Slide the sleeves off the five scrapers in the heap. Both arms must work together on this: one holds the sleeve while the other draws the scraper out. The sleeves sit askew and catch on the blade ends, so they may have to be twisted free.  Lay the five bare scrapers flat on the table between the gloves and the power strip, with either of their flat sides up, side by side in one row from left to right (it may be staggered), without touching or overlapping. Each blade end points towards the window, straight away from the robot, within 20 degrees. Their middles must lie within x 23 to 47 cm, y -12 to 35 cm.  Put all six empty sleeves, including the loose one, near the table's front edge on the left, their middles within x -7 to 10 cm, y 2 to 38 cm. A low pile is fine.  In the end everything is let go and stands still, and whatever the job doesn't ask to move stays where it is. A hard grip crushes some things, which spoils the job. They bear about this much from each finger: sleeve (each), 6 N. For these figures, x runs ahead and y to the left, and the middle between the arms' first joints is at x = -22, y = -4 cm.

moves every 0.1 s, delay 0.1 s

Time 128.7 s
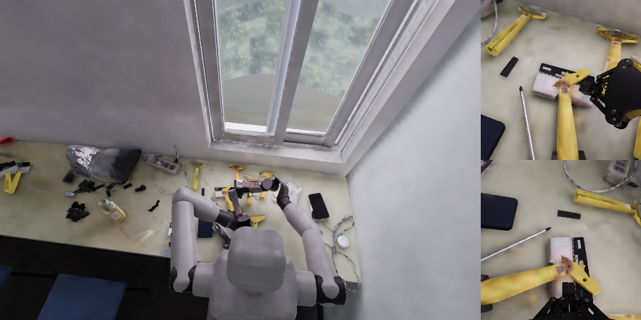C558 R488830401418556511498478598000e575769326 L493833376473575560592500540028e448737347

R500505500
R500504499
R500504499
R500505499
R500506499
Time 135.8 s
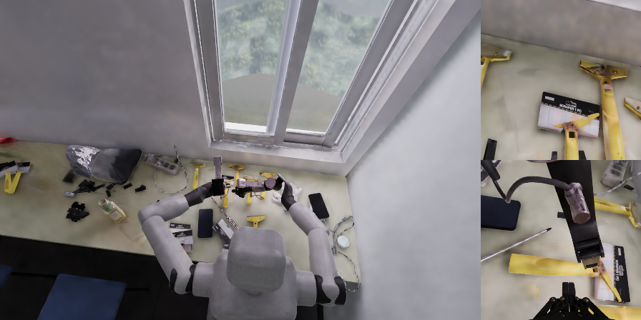C558 R491826401418556511498478597000e582768326 L480824408503588548599491510029e416744332

L503496473500503500500
L502497476500503501500
L501497479500503501500
L501497482
L500497486500501501500
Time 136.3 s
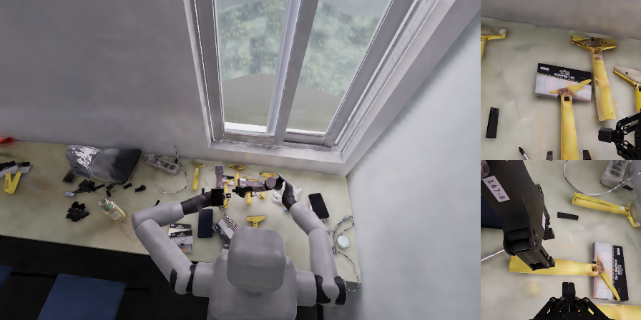C558 R492825401418555511498477597000e583768326 L481823392505589546600492504041e410744327

L501498493
L501497495500501500500
L500497494
L500498494
L500498494500501500500
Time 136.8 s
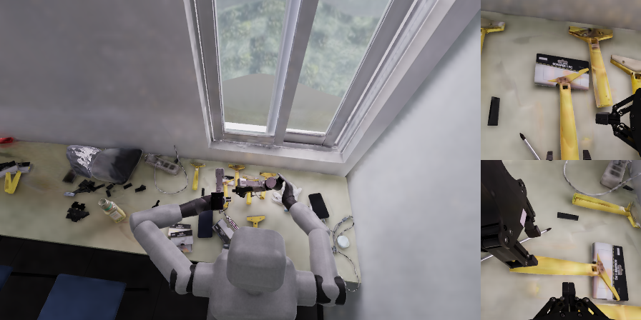C558 R492825401417555511498477597000e583768326 L482823387505589545600493502041e408743326

L500498494
L500498495
L500498496
L499498499
L499498502
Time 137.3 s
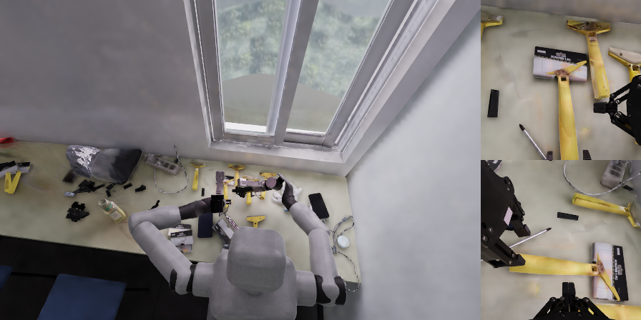C558 R492825401417555511498478597000e583768326 L482823384506590544600493501041e407743325

L499498503
L500498503
L500498502
L500498502
L500498501
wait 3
L502506503
L503513506501499500500
L505519505
